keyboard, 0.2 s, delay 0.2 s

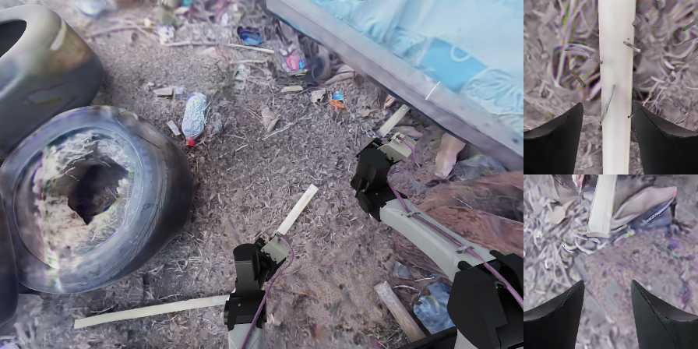R 358 624 215, 60 28 75, 78 0 -63, 44. L -28 675 -127, 27 88 40, 80 3 -60, 48. Camera 719, -5 98 21, 100 5 0

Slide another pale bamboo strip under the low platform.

L> r1 x6
